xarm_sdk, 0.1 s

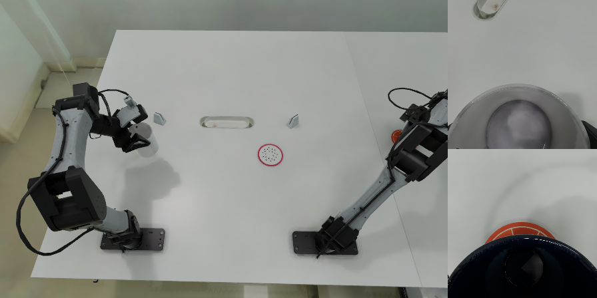R 408 -703 88, 32 -31 -90, -70 -72 0, 98. L 289 282 199, 30 -56 -77, -87 -49 2, 80. Camera -165 7 899, 50 2 -87, 2 -100 0
right.set_servo_cartesian([408.4, -702.8, 87.8, -179.9, -26.2, -44.2])
right.set_gripper_position(846)
left.set_servo_cartesian([288.7, 281.8, 198.6, 178.3, -39.5, -59.5])
left.set_gripper_position(694)

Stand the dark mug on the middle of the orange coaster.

right.set_servo_cartesian([406.3, -700.6, 110.3, -179.8, -26.3, -44.1])
right.set_gripper_position(850)
left.set_servo_cartesian([288.8, 281.8, 198.7, 178.3, -39.5, -59.5])
left.set_gripper_position(633)
